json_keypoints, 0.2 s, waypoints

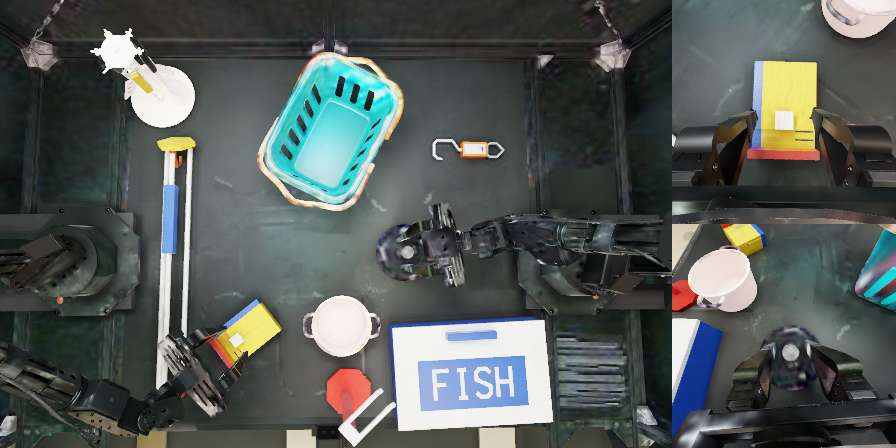R 18 -149 40, -14 74 -65, 98 18 -1, 44. L -148 178 73, 33 -41 -85, -77 -64 1, 49. Camera -1 3 888, 9 -1 -100, 0 -100 1
{"right": {"points": [35.0, -237.6, 119.0, -13.5, -154.3, 40.8, 49.0, -142.7, 40.1]}, "left": {"points": [-187.0, 227.7, 174.9, -174.0, 156.3, 73.3, -121.3, 200.5, 72.3]}}

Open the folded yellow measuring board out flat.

{"right": {"points": [33.2, -245.2, 146.6, -15.3, -162.1, 68.0, 47.9, -150.5, 67.6]}, "left": {"points": [-187.1, 226.7, 168.0, -173.8, 155.7, 66.3, -121.4, 199.6, 65.4]}}
